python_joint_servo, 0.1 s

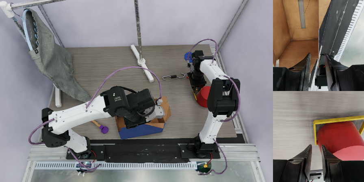R joints 0 110 85 -59 8 -8, 347 -332 70, 10 -15 -98, 12 -98 16, 19. L joints -74 86 95 -81 0 5, 80 37 239, 9 -32 -94, -98 -19 -3, 26. Camera -175 17 950, 51 1 -86, -1 -100 -2
right.servo_j([0.008, 1.924, 1.477, -1.028, 0.143, -0.134])
right.gripper.move(0.019)
left.servo_j([-1.287, 1.497, 1.665, -1.405, -0.001, 0.089])
left.gripper.move(0.026)

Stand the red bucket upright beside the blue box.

right.servo_j([0.014, 1.931, 1.467, -1.038, 0.143, -0.129])
right.gripper.move(0.020)
left.servo_j([-1.291, 1.483, 1.666, -1.384, -0.004, 0.076])
